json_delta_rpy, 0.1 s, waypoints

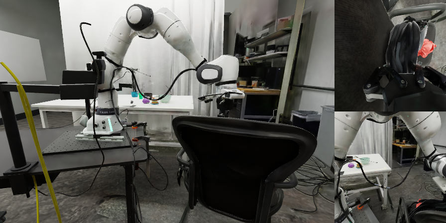R 556 -294 58, -3 -1 -100, 67 74 -3, 68. Camera 159 -926 330, 19 95 -24, 98 -20 0

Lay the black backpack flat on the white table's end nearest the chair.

{"arm": {"position": {"x": 0.4, "y": 2.9, "z": -3.9}, "rotation": {"roll": 0.5, "pitch": -1.6, "yaw": 0.1}, "grip": 0.76}}
